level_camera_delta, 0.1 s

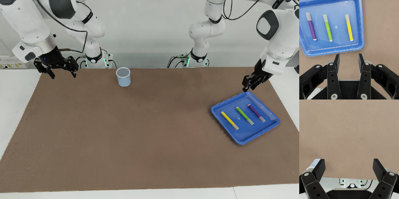R -356 544 503, 2 100 7, -100 2 -7, 88. L 477 609 505, -3 100 -2, -95 -3 -32, 43. Camera 875, 1 81 58, 100 -2 0

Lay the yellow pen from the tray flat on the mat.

L499589485501485498499
